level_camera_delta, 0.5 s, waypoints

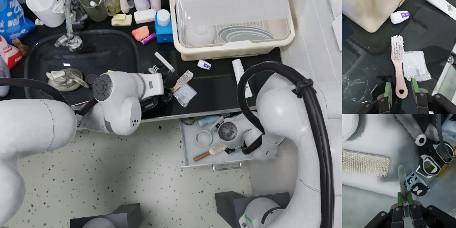R 319 1212 99, 35 94 -6, 65 -20 73, 11. L -15 918 288, 48 84 26, 71 -19 -67, 40. Camera 990, 0 98 20, 100 0 0

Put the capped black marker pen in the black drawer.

R508555502501501500489 L500500500500500500501
